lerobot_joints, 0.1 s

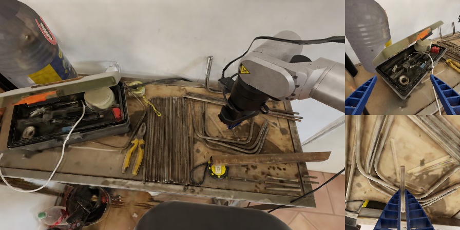R joints 53 -162 -70 -86 54 -77 107, 405 -157 66, -1 0 -100, 45 -89 0, 7. L joints 44 57 76 -89 -39 -81 -25, 238 520 207, 86 -44 -26, -46 -89 -1, 102. Camera 124 11 622, 48 5 -87, 9 -100 0
{"right_j1.pos": 53.5, "right_j2.pos": -161.7, "right_j3.pos": -70.1, "right_j4.pos": -86.0, "right_j5.pos": 53.9, "right_j6.pos": -77.4, "right_j7.pos": 107.0, "right_grip.pos": 7, "left_j1.pos": 43.7, "left_j2.pos": 56.7, "left_j3.pos": 76.3, "left_j4.pos": -89.2, "left_j5.pos": -39.4, "left_j6.pos": -81.1, "left_j7.pos": -25.5, "left_grip.pos": 100}

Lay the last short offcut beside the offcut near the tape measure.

{"right_j1.pos": 49.7, "right_j2.pos": -153.9, "right_j3.pos": -70.2, "right_j4.pos": -97.8, "right_j5.pos": 55.0, "right_j6.pos": -78.0, "right_j7.pos": 97.5, "right_grip.pos": 0, "left_j1.pos": 43.7, "left_j2.pos": 56.7, "left_j3.pos": 76.3, "left_j4.pos": -89.2, "left_j5.pos": -39.4, "left_j6.pos": -81.1, "left_j7.pos": -25.5, "left_grip.pos": 100}
